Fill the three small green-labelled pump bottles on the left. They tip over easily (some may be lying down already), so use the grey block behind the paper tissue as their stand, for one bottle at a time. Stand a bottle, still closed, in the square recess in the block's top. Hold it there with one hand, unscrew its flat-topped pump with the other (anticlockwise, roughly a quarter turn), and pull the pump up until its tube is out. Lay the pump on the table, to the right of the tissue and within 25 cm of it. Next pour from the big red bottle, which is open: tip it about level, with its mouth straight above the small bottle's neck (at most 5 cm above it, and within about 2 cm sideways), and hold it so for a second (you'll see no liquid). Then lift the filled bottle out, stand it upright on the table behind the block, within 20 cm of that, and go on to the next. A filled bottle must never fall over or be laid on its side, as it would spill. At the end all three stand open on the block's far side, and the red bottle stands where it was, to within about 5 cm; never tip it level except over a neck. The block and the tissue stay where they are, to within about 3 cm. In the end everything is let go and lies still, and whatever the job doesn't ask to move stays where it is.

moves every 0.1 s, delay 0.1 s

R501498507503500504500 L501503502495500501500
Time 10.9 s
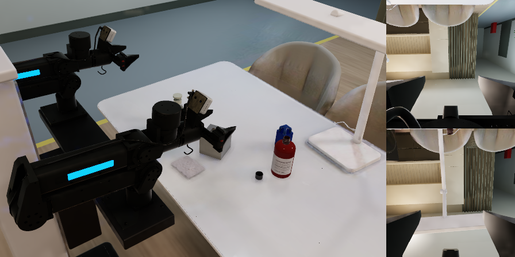C535 R521634451580511560440496580085 L449631555580509559441498581084

R502496514507500509500 L502505504490500502500
R504490521512501513500 L504506505484500502500
R505486524515502515500 L505505505480501501500
R506486526516502516494 L505506506478500501500
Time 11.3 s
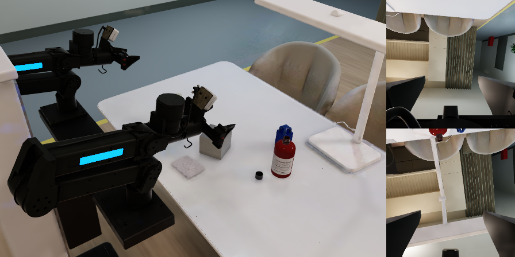C535 R521634457577517562441482579085 L449635557579521558440508579084

R506486526516503517494 L505507506478500501500
R505487526516503517493 L505509506478499501500
R505488527515503518500 L505509505478499501500
R505489527515503519495 L505508505478498501500
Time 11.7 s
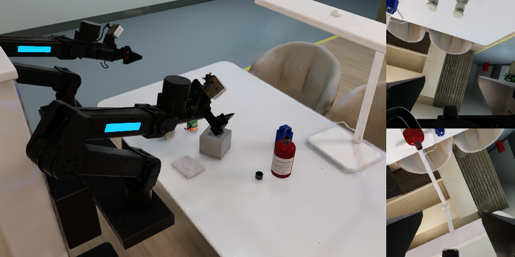C535 R523631467573523564449456574079 L451639560577539550438529573084

R505489527514504519500 L505508506478497501500
R504492526513504519500 L505509506478496500500
R504493526513504519500 L505509506478496500500
R504493526512505520495 L505508506478495500500
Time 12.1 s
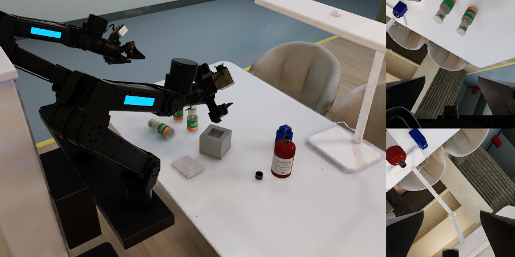C535 R524627478569530566465434566076 L452643562574554541434546559084

R504492527512505520495 L504508506479495500500
R504494526511506520495 L504509506479494501500
R504495526511506520500 L504509506478494501500
R504494526510506520495 L504508507478493500500
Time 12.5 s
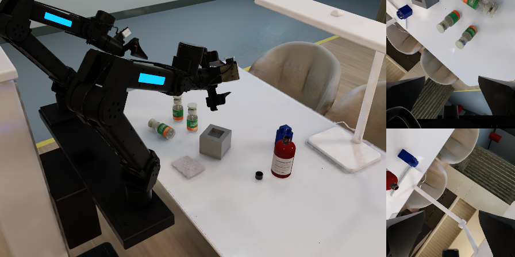C535 R526624489565536567487418556072 L453647565570565529429559539084

R503494527510506521500 L504509506479492500500
R502495527510507521495 L504509506479492500500
R502497527509507521500 L504509506479492500500
R502499516505505514500 L503505504487495500500
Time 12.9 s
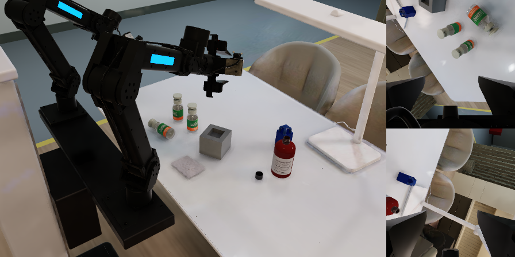C535 R527620499560543568513411545068 L455651567567572517426566514084

R501500514504504512500 L502504503488495500500
R501499515504504512500 L503504504488495500500
R501498517505504513500 L503505505487495500500
R501501510503503508500 L501503502491497500500
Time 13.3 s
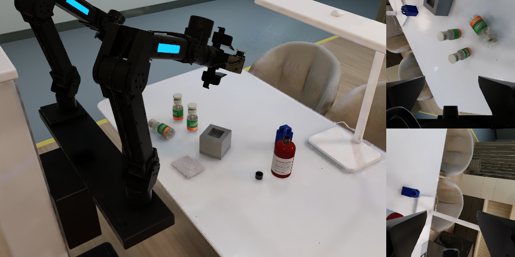C535 R528619506557547568529412537067 L455654568565575510425566498084

R501502508501503507495 L501502502493497500500
R501501509501503507495 L501502502493497500500
R501501509502503507500 L502502503493497500500
R501502508501502506500 L502502502494498500500
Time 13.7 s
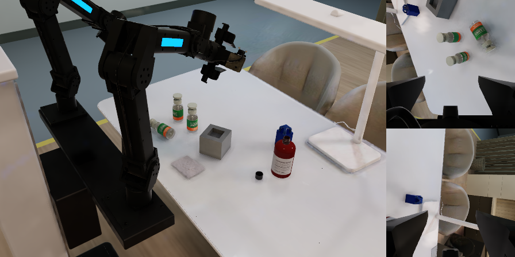C535 R528618509555550567539414532064 L456655569565576506425565488084

R501502508501502506500 L501502502494498500500
R500501508501502506500 L501502502494498500500
R500501507501502505500 L501502502494498500500
R500502504500501503500 L501501501496499499500
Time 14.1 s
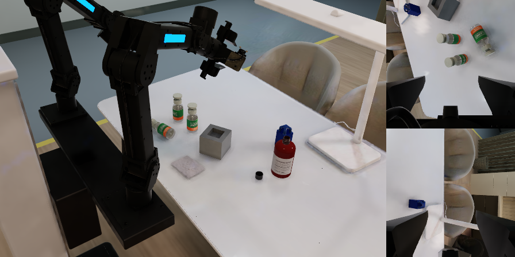C535 R529617512553551567545416529064 L456656570564576502425564482084

R500503502
R500504501
R501504501
R501503501
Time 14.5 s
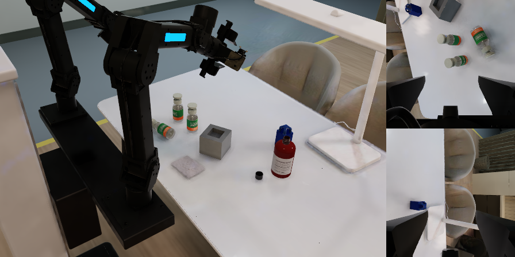C535 R529617512553552567547416528064 L456656570565576501426564480084

R500503501
R501503501
R501503501
R501503501
R501503500
R501503500
R500502500
R500502500
R501502500
R501502500
R501502500
R501506500499502505500 L503508503496498500500
R502510499499504509500 L507515505491496500500
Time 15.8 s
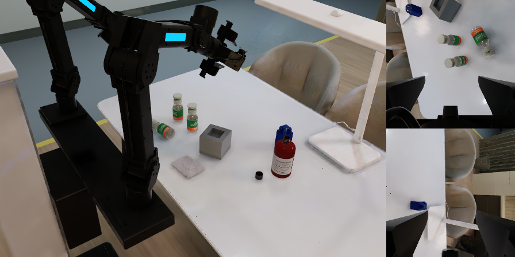C535 R529617513552553567548417528064 L456657570565576500426564479084

R502515498500507514500 L511522508486492500500
R502517497500509518500 L514525510483491500500
R502519496499511519500 L515528510481490500500
R502520496499511520500 L516528510480490500500
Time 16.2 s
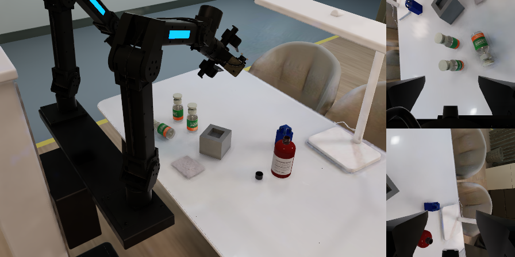C535 R529622512548561563564426523064 L460666573565576491428557461084

R502521496499512519500 L516528509480490500500
R502520496499512519500 L515529509480490500500
R502520496499513519500 L515529509480490501500
R502519496498513519500 L515529508480490502500
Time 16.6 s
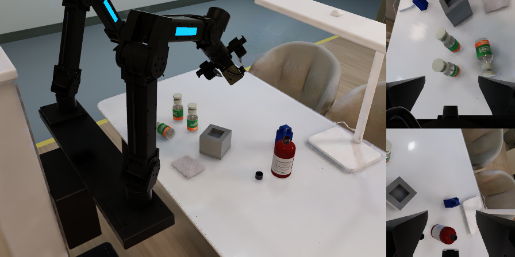C535 R530628512541572556582444513064 L466677577566573480433545440084

R502520495498514518500 L515529508479490503500
R501520495497514518500 L514530507479490503500
R500514496498509512500 L507518502485494502500
R500513496498509510500 L506517500486494503500
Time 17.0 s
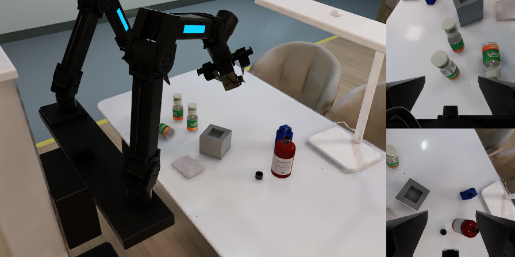C535 R531634511534581548592462500064 L471688581567569472440528425084

R500512496498509510500 L508517502486494503500
R500514496498509511500 L507520501486494503500
R500510496498506508500 L504512497490496502500
R499506498498503504500 L503510497491497502500
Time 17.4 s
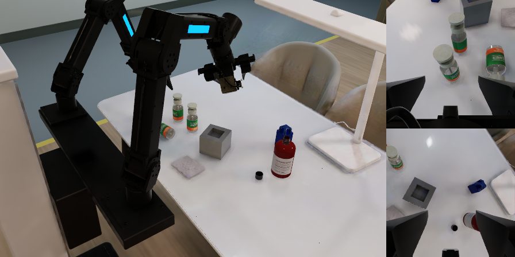C535 R532638510529585544596472491064 L474693583568566467444517419084

R499503498 L504510499491497502500
R499503498 L503512498491497503500
R499503499 L502510496491497503500
R499503499 L502509497492497502500
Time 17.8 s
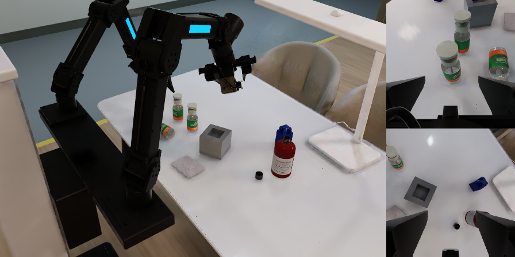C535 R532638510528586543596474489064 L476696585568564465447510416084

R499504498 L501509497492497502500
R499504498 L501509497492497502500
R499504498 L501507496493497502500
R499504498 L500505496495498502500
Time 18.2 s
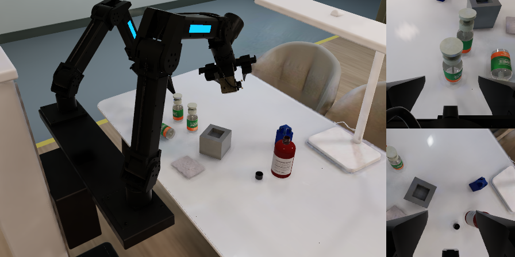C535 R532638510528585543596474489064 L477699585569562463449505414084

R499504498 L499504496496499502500
R499504498 L499503495497500501500
R499504498 L498503494497500501500
R499503499 L498503494497500501500
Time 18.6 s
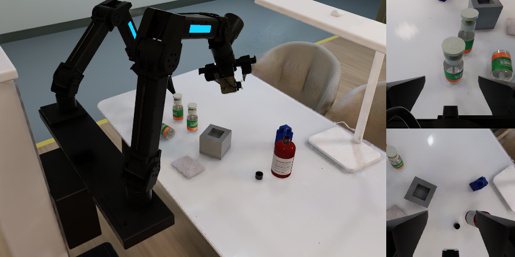C535 R532638509528586543596474489064 L478699586569562462450503414084

L498503494497500502500
L498503494497500502500
L498503495497500502500
L498503495
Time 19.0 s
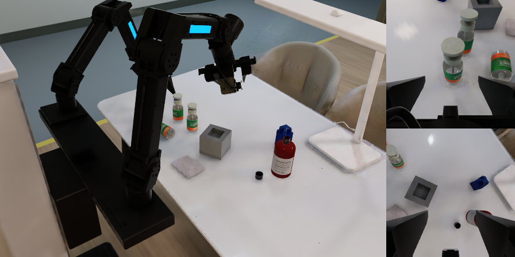C535 R532639509528586543596474489064 L478699585569562462450503414084

L498504495
L498504495
L498504495
L498503495
L498503495
L504512489497499502500
L511521484497499502500
L518527481497499502500
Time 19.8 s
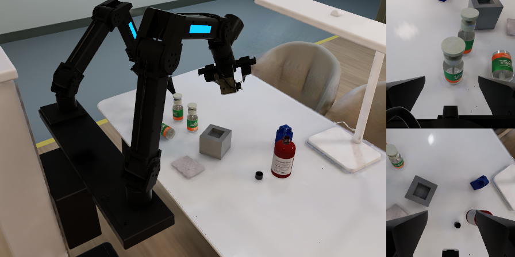C535 R532639509528586542596474489064 L479701585569562462450502413084

L523528481497499502500
L516520487498498502500
L510514492498498502500
L506512495498498502500
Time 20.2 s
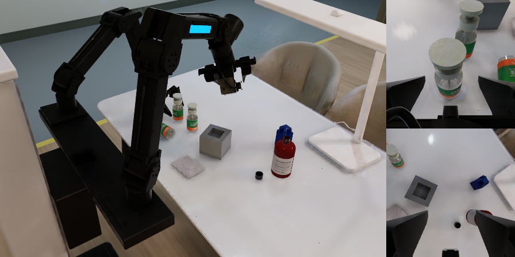C535 R532639509528586542596474489064 L486709578568561461450501414084

L503510495498499502460
L500507495498499502460
L498504497499499502460
L498504497499499502479
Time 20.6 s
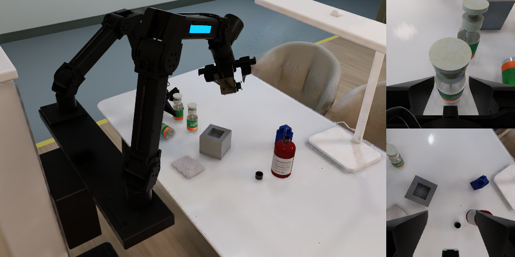C535 R532639509528586542596474489064 L488710578569561461450501413048

L497505496498499503487
L497504496498499503487
L497504496498499503487
R503511499496500502500 L498491496
R505523499492500505500 L498478496499500502490
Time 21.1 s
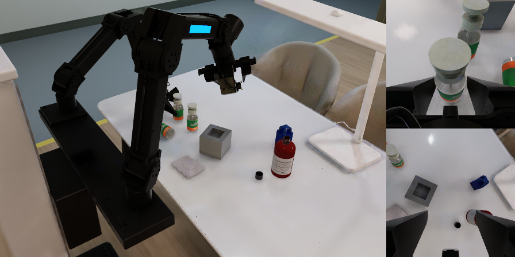C535 R532639509528587542596474490064 L488710578569561461450501413045

R507532497489500507500 L500465496498502501490
R507533496488500508500 L500462496498503501490
R506531496488500508500 L499463493498503501490
R503519497492499505500 L499463492498503501490
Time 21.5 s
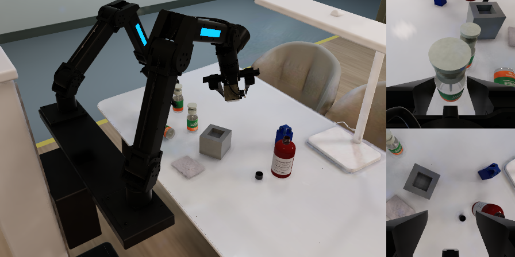C535 R535651509520593529598481491064 L488698578567562460449501414045

R500507497497499502500 L500462491498504501490
L501463490497504501490
L506466484497505501490
L510469478497505501490
